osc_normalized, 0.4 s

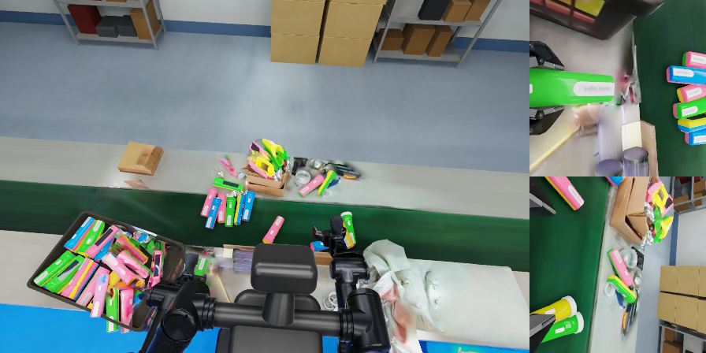R 464 -224 171, 81 12 -58, 16 -99 2, 107. L 226 336 56, 49 -6 -87, -10 -100 1, 43. Camera -122 34 1388, 57 3 -82, 8 -100 2

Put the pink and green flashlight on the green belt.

[0.000, 0.000, 0.000, 0.000, 0.000, 0.000, -1.00, 0.137, -0.067, 0.249, 0.003, 0.005, 0.001, 1.00]
